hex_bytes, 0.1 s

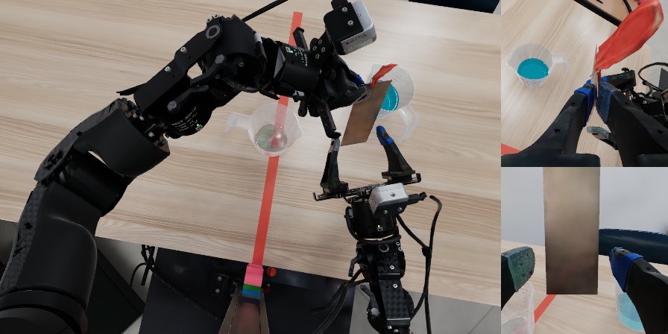R 162 572 150, -18 -19 97, 98 1 18, 62. L 145 478 182, 85 52 -2, 17 -31 -93, 1. Camera 758, -1 99 17, 100 1 0

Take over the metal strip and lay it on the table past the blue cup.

80A80081180080080063C800800800800800800FFF
